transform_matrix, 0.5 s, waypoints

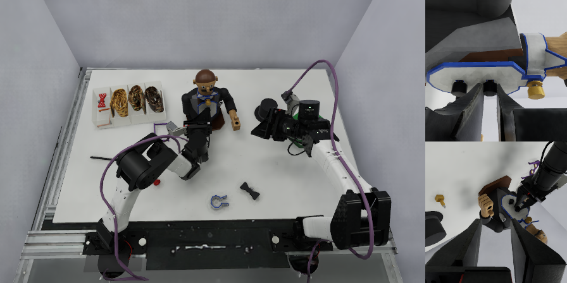R 326 -172 172, 58 62 -53, -28 76 59, 41. L 441 9 129, 100 8 4, -4 1 100, 15. Camera -170 17 962, 50 -3 -87, -2 -100 3
right matrix: -0.766 -0.277 0.580 0.326 0.197 0.759 0.621 -0.172 -0.612 0.590 -0.526 0.172; gripper: 0.041
left matrix: -0.079 -0.044 0.996 0.441 0.997 0.011 0.079 0.009 -0.014 0.999 0.043 0.129; gripper: 0.015

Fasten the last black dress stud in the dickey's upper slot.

right matrix: -0.766 -0.277 0.580 0.326 0.197 0.759 0.621 -0.172 -0.612 0.590 -0.527 0.172; gripper: 0.040
left matrix: -0.089 -0.038 0.995 0.439 0.996 0.002 0.089 0.010 -0.005 0.999 0.037 0.130; gripper: 0.000
